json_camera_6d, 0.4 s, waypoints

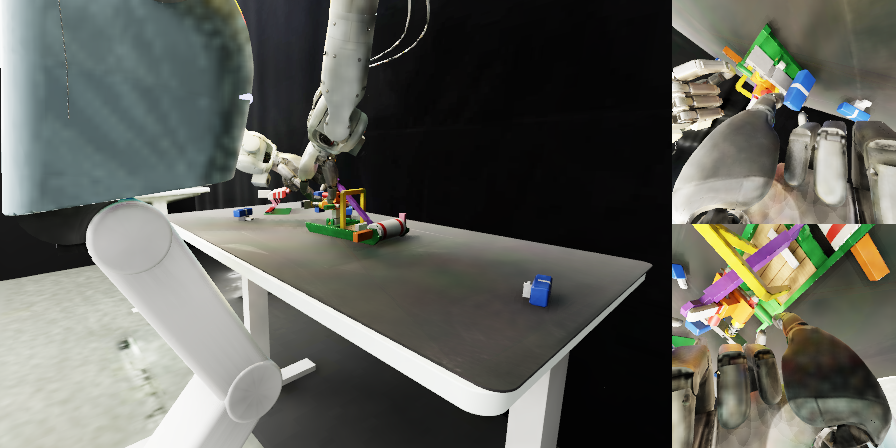R -28 -60 875, 31 78 55, 73 18 -66, 22, tips -36 -80 201, -32 -106 199, -18 -75 101, 2 -78 93, 20 -85 82. L -60 -97 1023, 52 82 -25, 62 -16 77, 36, tips -49 78 197, -47 123 198, -21 77 100, 0 79 94, 18 86 83. Camera 200, 0 -98 -19
{"right": {"position": [-0.028, -0.060, 0.875], "rotation": [0.611, -0.604, 0.511, 0.730, 0.182, -0.659], "gripper": 0.022, "thumb": [-0.036, -0.080, 0.201], "index": [-0.032, -0.106, 0.199], "middle": [-0.018, -0.075, 0.101], "ring": [0.002, -0.078, 0.093], "little": [0.020, -0.085, 0.082]}, "left": {"position": [-0.060, -0.097, 1.023], "rotation": [-0.585, 0.555, 0.592, 0.621, -0.162, 0.767], "gripper": 0.036, "thumb": [-0.049, 0.078, 0.197], "index": [-0.047, 0.123, 0.198], "middle": [-0.021, 0.077, 0.100], "ring": [0.000, 0.079, 0.094], "little": [0.018, 0.086, 0.083]}}

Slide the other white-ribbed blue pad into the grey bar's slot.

{"right": {"position": [-0.028, -0.060, 0.875], "rotation": [0.611, -0.605, 0.511, 0.730, 0.181, -0.658], "gripper": 0.024, "thumb": [-0.036, -0.081, 0.200], "index": [-0.031, -0.106, 0.199], "middle": [-0.018, -0.075, 0.101], "ring": [0.002, -0.078, 0.094], "little": [0.020, -0.085, 0.082]}, "left": {"position": [-0.063, -0.100, 1.024], "rotation": [-0.583, 0.553, 0.595, 0.625, -0.163, 0.764], "gripper": 0.039, "thumb": [-0.048, 0.078, 0.197], "index": [-0.047, 0.123, 0.198], "middle": [-0.021, 0.077, 0.100], "ring": [0.000, 0.079, 0.094], "little": [0.018, 0.086, 0.083]}}
